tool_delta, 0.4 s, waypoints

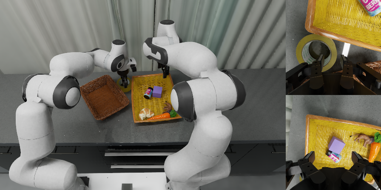R 107 778 802, 0 100 0, 28 0 -96, 85. L -135 903 824, 1 100 -1, 29 -1 -96, 38. Camera 982, -1 78 62, 100 1 0

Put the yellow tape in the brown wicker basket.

R500500500500500500501 L503502532500500500499
